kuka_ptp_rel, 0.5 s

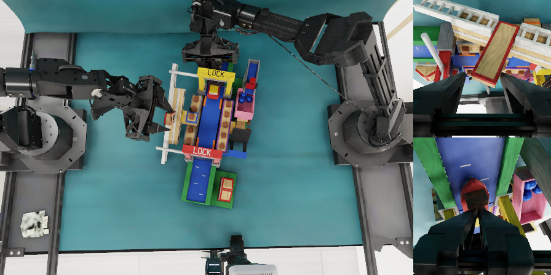R joints -31 45 -32 23 101 75, 161 -22 93, -52 -15 -84, -19 -94 28, 0. L joints 9 -14 40 -18 36 -148, 22 108 154, -10 -50 -86, 98 -19 0, 43. Camera -164 7 800, 21 0 -98, -2 -100 0

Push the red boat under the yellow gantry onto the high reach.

R: PTP_REL {A1 -0.63, A2 0.40, A3 -1.75, A4 -3.48, A5 0.56, A6 -0.41}
L: GRIP(44.5)
